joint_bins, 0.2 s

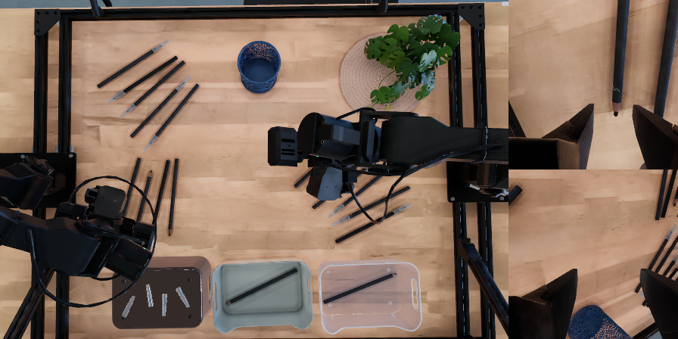R joints -6 92 67 -32 -2 -95, 45 -51 147, 2 55 -84, 3 84 55, 44. L joints -31 80 40 -57 2 -104, -96 316 43, 4 13 -99, -28 -95 -14, 26. Camera -19 12 859, 4 1 -100, -2 -100 -1

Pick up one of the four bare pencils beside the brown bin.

128 128 128 128 128 128 141 130 130 127 131 128 129 81
